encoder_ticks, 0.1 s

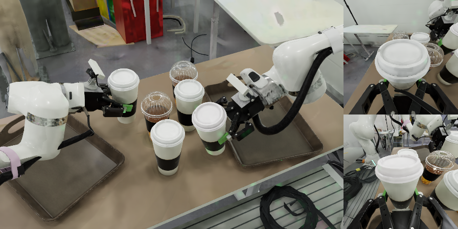R joints 105 -46 -77 -153 49 160 -114, 362 -56 121, -7 90 -42, 100 7 0, 73. L joints -122 -50 102 -120 -30 148 105, 595 125 120, 8 -90 -43, -100 -8 0, 73. Camera -168 309 826, 65 -29 -71, -41 -91 0
3244,1520,1176,308,2605,3869,748,73,665,1484,3212,680,1710,3731,3239,73

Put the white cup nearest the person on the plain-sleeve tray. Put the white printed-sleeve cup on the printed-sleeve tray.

3222,1521,1188,307,2599,3848,756,72,679,1488,3212,684,1713,3713,3239,72
